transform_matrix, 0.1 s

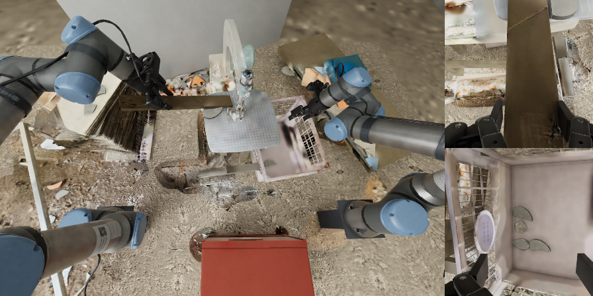R 461 -308 383, 5 34 -94, 16 -93 -33, 87. L 426 256 587, 1 -48 -88, -100 -1 0, 56. Camera 1 74 1143, 38 -2 -92, -3 -100 1
right matrix: 0.986 0.161 0.045 0.461 0.137 -0.931 0.339 -0.308 0.097 -0.328 -0.940 0.383; gripper: 0.087
left matrix: 0.010 -1.000 0.006 0.426 -0.876 -0.012 -0.483 0.256 0.483 -0.001 -0.876 0.587; gripper: 0.056

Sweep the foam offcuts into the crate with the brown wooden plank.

right matrix: 0.986 0.162 0.045 0.461 0.138 -0.931 0.338 -0.308 0.097 -0.327 -0.940 0.383
left matrix: 0.037 -0.999 0.023 0.411 -0.875 -0.044 -0.481 0.260 0.482 -0.002 -0.876 0.586; gripper: 0.016
